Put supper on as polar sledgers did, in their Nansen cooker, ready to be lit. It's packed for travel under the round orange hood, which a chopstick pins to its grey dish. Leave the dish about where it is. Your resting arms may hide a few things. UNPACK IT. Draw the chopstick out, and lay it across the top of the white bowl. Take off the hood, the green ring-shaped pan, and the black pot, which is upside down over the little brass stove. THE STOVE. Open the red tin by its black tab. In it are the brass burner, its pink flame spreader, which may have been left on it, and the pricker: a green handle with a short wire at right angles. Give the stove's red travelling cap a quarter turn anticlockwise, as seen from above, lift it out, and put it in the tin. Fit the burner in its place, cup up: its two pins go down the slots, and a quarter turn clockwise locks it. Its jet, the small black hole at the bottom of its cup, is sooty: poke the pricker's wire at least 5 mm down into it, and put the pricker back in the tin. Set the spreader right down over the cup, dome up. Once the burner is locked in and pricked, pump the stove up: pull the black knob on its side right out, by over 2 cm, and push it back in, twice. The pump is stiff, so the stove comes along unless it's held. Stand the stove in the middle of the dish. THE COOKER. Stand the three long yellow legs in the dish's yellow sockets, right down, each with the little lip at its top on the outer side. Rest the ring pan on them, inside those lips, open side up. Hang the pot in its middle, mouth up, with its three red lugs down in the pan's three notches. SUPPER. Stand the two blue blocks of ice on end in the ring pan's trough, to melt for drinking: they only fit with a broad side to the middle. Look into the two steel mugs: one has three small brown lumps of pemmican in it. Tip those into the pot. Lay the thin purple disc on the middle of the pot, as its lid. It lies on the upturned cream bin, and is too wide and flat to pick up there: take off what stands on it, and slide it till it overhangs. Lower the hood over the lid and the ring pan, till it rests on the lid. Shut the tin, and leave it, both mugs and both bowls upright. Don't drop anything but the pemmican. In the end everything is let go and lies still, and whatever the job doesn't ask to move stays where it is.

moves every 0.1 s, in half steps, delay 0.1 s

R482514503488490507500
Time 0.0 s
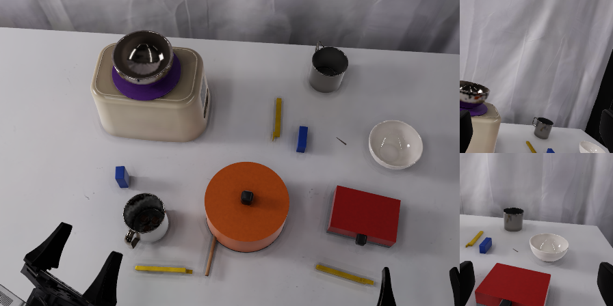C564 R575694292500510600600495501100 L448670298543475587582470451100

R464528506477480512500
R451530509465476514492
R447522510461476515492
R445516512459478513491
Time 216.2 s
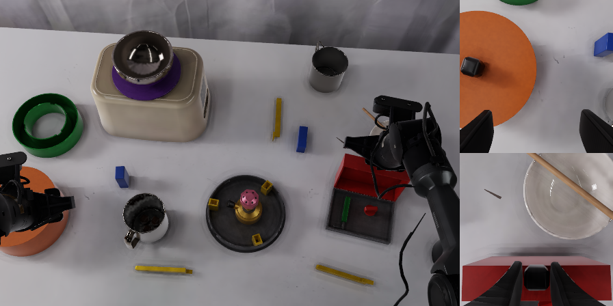C564 R573715352506595530596503473020 L414700322493591541598500518067

R496518494494498500495
R496518494494498500495
R496518494494498500495
R490514471496498500509
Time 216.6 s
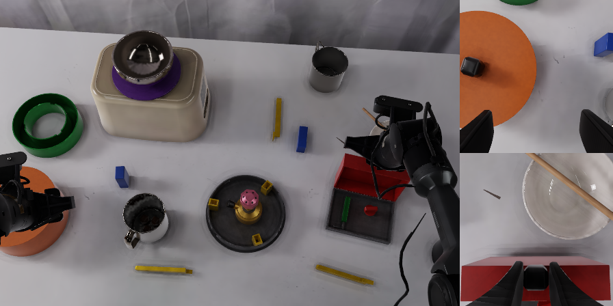C564 R573715352506595530596503473020 L414700322493591541598500518067

R484508449
R479510429
R476514419494500498500
R476524417
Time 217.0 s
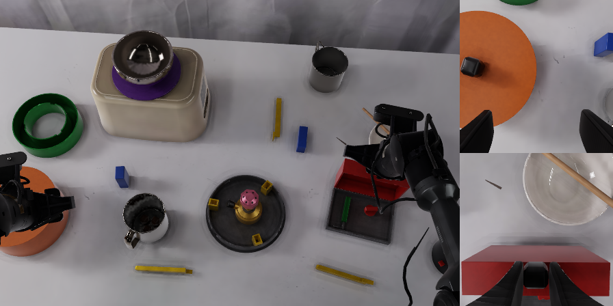C564 R572714344506595532596503474020 L414700322493591541598500518067

R476532419
R477542421494500500500
R477548423
R479556427496500498500
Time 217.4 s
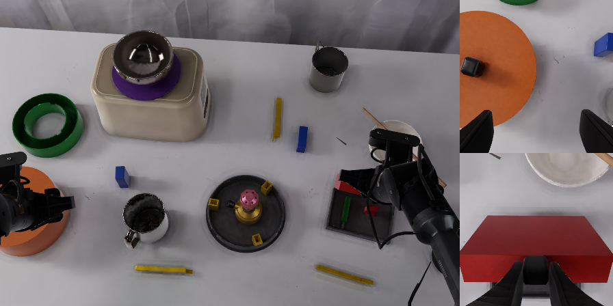C564 R569717333506594533596503474020 L414700322493591541598500518067

R479562433
R482568439
R484566449
R490548467500498500500
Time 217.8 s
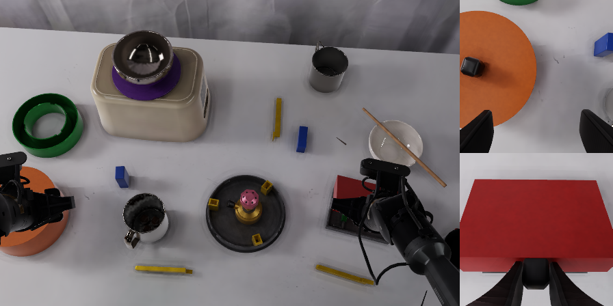C564 R566725324507594532596502473020 L414700322493591541598500518067

R492544474
R493542478
R493542480
R493536482
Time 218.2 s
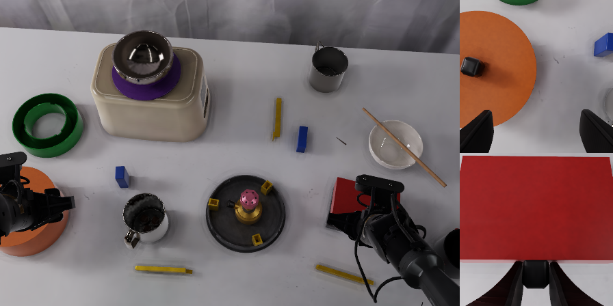C564 R565731320507594534596502474020 L414700322493591541598500518067

R495534484
R495534486
R495534486
R495532486
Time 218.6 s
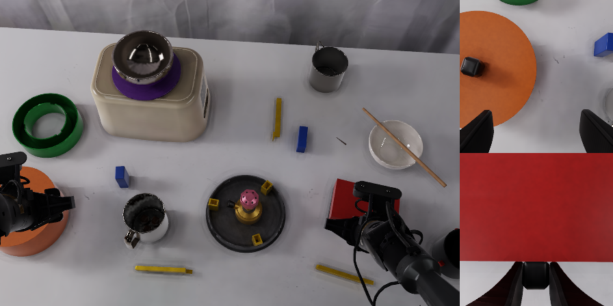C564 R565734319507594534596503474020 L414700322493591541598500518067

R495532486
R495532486
R495528488
R497522490
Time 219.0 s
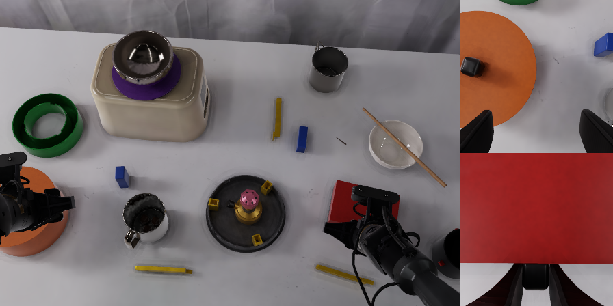C564 R565736319507594534596503474020 L414700322493591541598500518067

R497516490498498498516
R495514490498498498516
R497514490496498498509
R497514490
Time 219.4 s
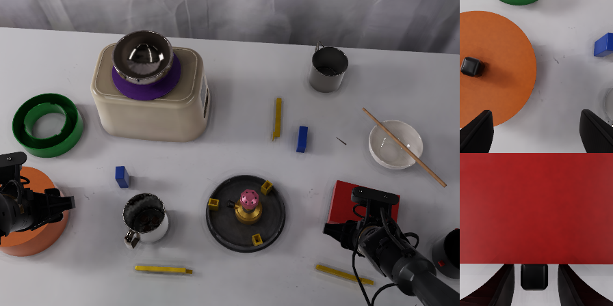C564 R565737319507593535596502473035 L414700322493591541598500518067

R497514490
R497514490
R497514490
R497514490
R495514490
R495514490
R497512492
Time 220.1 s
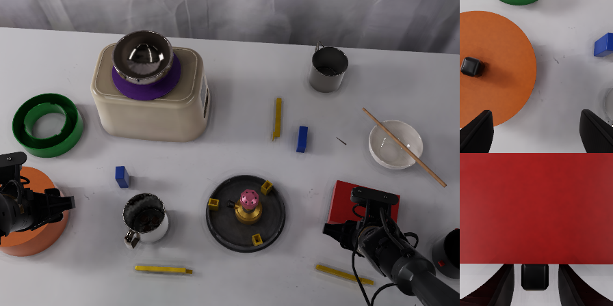C564 R565737319507593535596502474035 L414700322493591541598500518067

R499510492
R499510492
R499510492
R497510492
R497510492
R499510492
R499510492
R499510492
R497510492
R493474480496502502500
R486440471498506504500
R472436478499516514500
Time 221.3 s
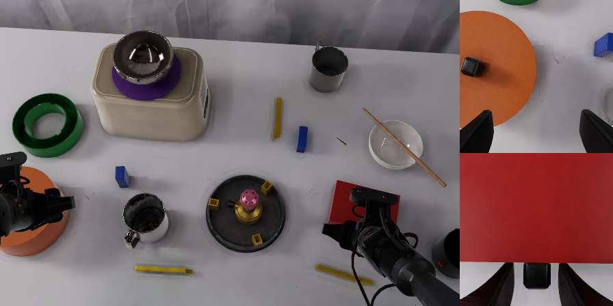C564 R564734318507593536596504473035 L414700322493591541598500518067

R463452489500526524500
R456470501500534530506
R452478505500538532506
R452482507498538532506
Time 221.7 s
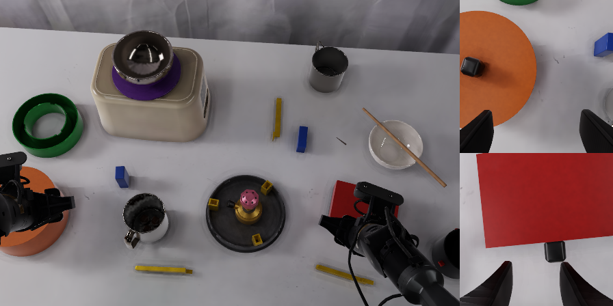C564 R558727318500593536589516458040 L414700322493591541598500518067

R452486507496538534500
R452490507494538534500
R452494505490538533500
R452498507488538533505
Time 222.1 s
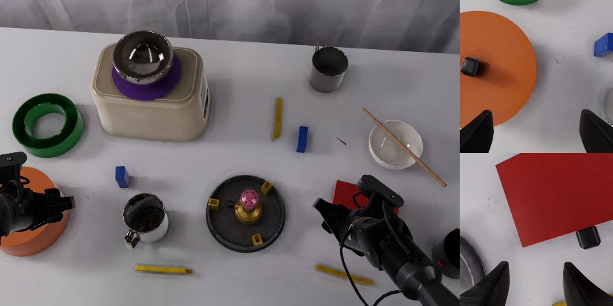C564 R550724320491592538574532441043 L414700322493591541598500518067

R452500507486538533505
R452502505486538531506
R450504505484538531500
R450504505482538531505
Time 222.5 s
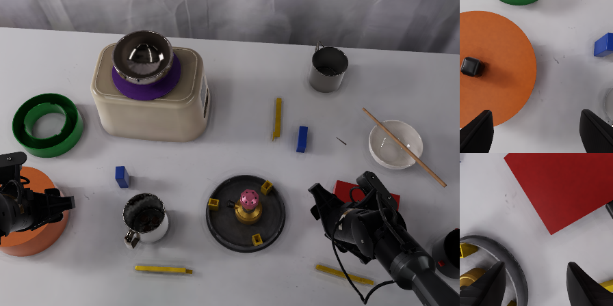C564 R543723322483591537553540425050 L414700322493591541598500518067

R450504505482538531500
R450506505480536531500
R450506505480536531500
R450508505478536532505
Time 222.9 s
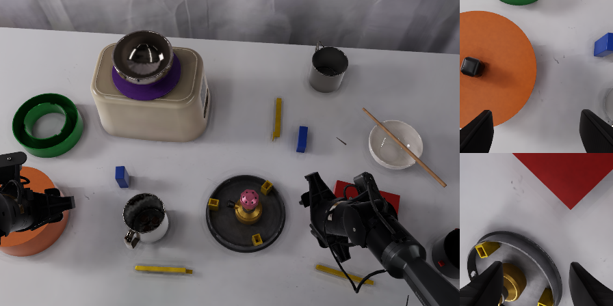C564 R536723325475590535529541414053 L414700322493591541598500518067

R450508505478536532505
R448508506476536530505
R448508504476536530500
R448510504474534530505
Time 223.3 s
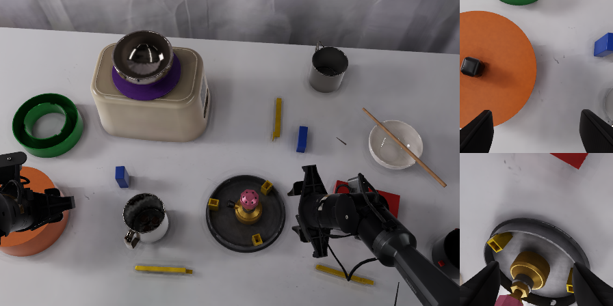C564 R529723327467589532504536407059 L414700322493591541598500518067

R450512503474534530500
R450514505472534528500
R448514504472534528500
R450514503472532526505
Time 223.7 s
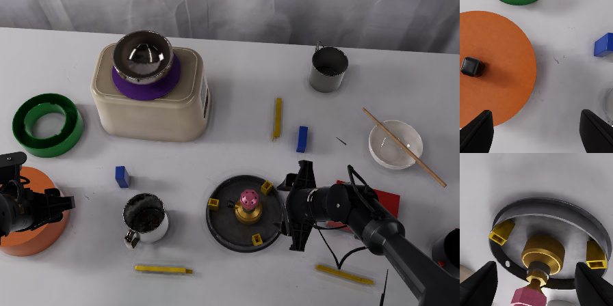C564 R521725330460587530480523405062 L414700322493591541598500518067

R456516499473528522505
R462514499477522520500
R474512496483514513500
R479512493485510509500
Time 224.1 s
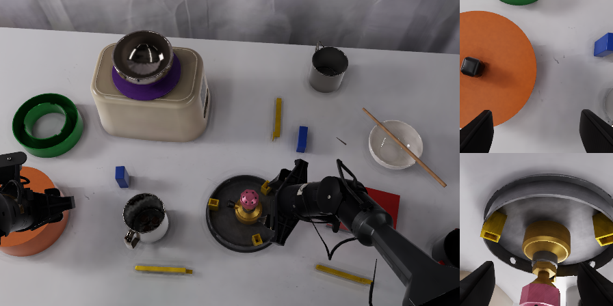C564 R516726331456585527465511407067 L414700322493591541598500518067

R481514493487508509500
R479518493487508509500
R479520493487508509500
R479520493489508509500
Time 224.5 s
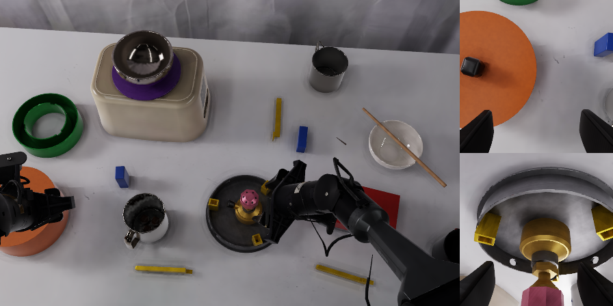C564 R514728331454585525460506408067 L414700322493591541598500518067

R483514493490506507500
R486508495492504505500
R490506495494502502500
R492506495
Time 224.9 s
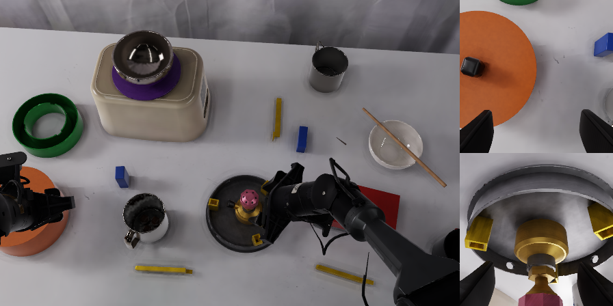C564 R513729331453585525458503410067 L414700322493591541598500518067

R492506495
R494506494
R494506494
R493506492
R491506493
R491504493
R494504494
R494506494
R493506492
R491506493
R493506492
R493506492
R493506492
R493506492
R493506492
R494504494
R496504494
R498502496
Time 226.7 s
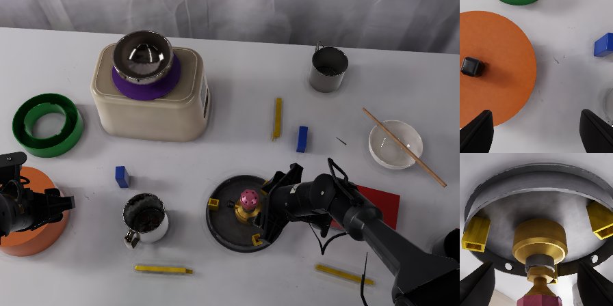C564 R513730331453585524457502410067 L414700322493591541598500518067

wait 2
R484524503
R472548508
R467556512
R471550518
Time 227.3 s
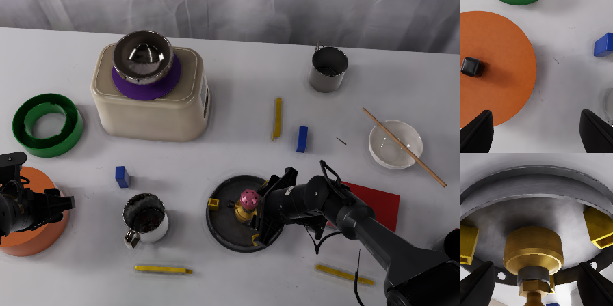C564 R509736331453585521457499410067 L414700322493591541598500518067

R481526515
R491508511
R497498508
R499496508
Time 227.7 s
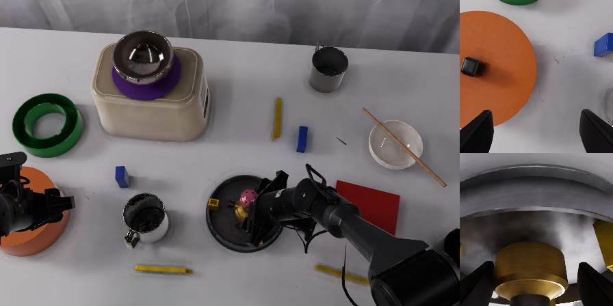C564 R507740332452585522457499410067 L414700322493591541598500518067

R500498506504500500460
R500498506504500500460
R500498504502498500460
R500498502502498500460
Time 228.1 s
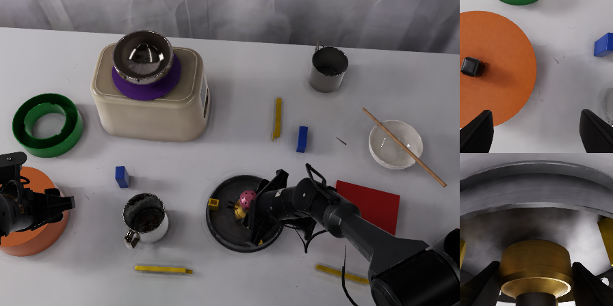C564 R507740332453585523457500410056 L414700322493591541598500518067

R498498502502498500460
R498496502502486500490
R496494500502474500490
R496492500502466500490
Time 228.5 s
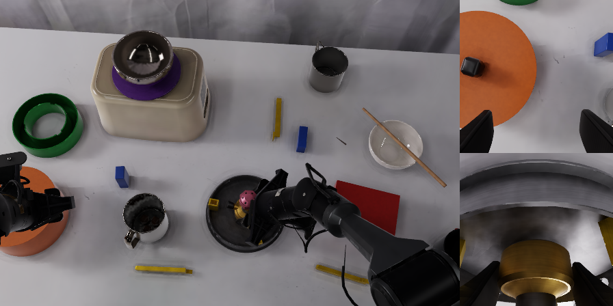C564 R507740332451585521462500408056 L414700322493591541598500518067

R496492498502462500490
R496494496502458500490
R496494498502458500490
R498496498504458500490
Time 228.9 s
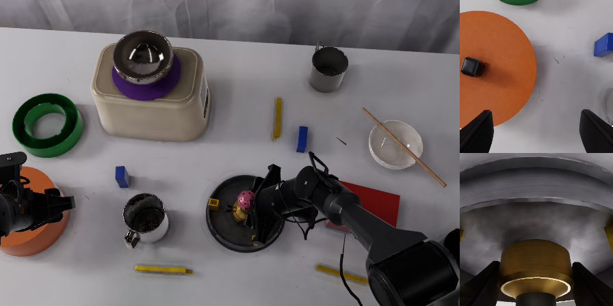C564 R506740332448585509481500402056 L414700322493591541598500518067

R498498500504460500490
R500498500504472500490
R502498502502486500490
R502498504502494500490 L520496503513496491500
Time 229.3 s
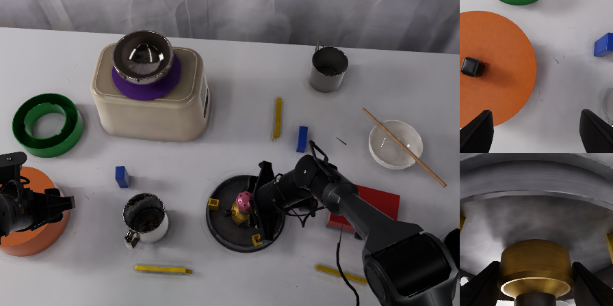C564 R505740331447585502497500400056 L414700322493591541598500518067

R502498504 L542490503525490482500
R502498504 L559488506534486472500
R502498504 L569486509538486465500
R502498504 L573490511535486461495
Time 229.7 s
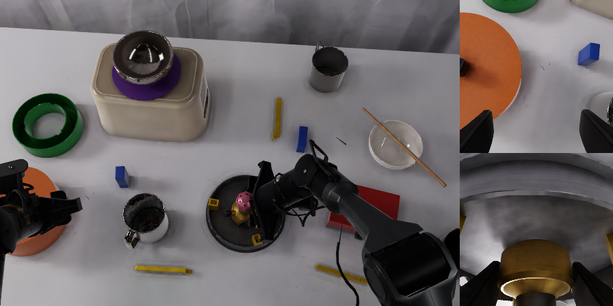C564 R505740331447585501498500400056 L420699322500585553596486523067

R502498504 L575492513533486460495
R502498504 L577496511529486458494
R502498504 L579498511525486454500
R502498504 L583502510519488453494
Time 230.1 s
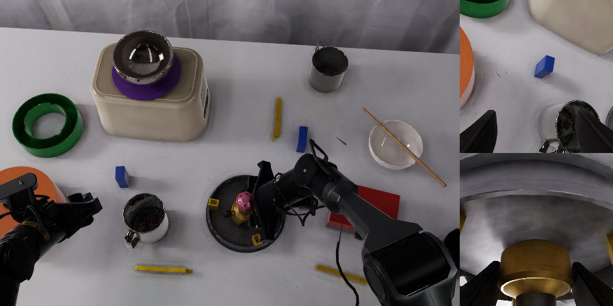C564 R505740331447585501499500400056 L433699323513574566589462525060

R502498504 L585504510515488451500
R502498504 L587510508509488451494
R502498504 L587514508505486452500
R502498504 L561510506502490464500
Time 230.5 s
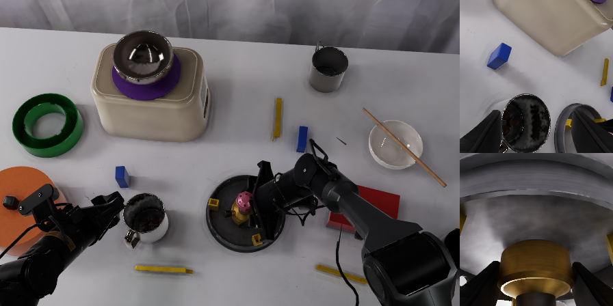C564 R505740331447585501499500400056 L447701323527564572575439526052

R502498504 L559514508496488466495
R502498504 L569524505492490468495
R502498504 L567524505492490470500
R502498504 L569528505488488473495
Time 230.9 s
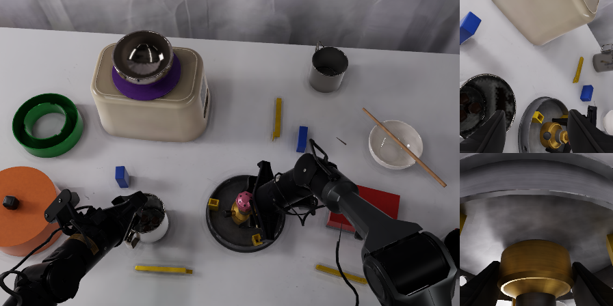C564 R505740331447585501499500400056 L458704324535561571561428532048

L573532505486486473495
L579534505484484473500
L577536507486480477494
L577536509487476483494
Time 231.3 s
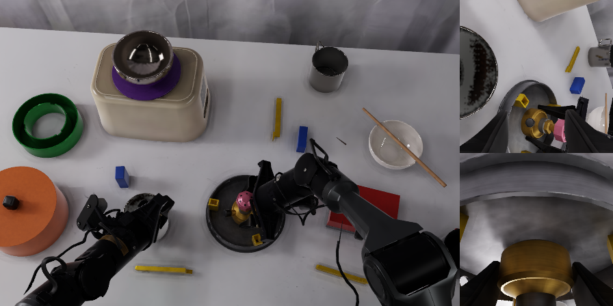C564 R506740331447585501499500400056 L470710324539562569548423542040

L575538511487476487500
L553526508491482491500
L553532506494482494495
L559538506494478494495
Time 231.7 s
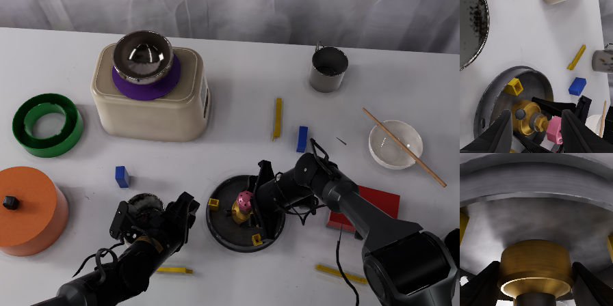C564 R506740331447585501499500400056 L481716325535564569539423551035

L561542506494476494500
L551536507494478496500
L538532505498482498500
L528530504498486498500
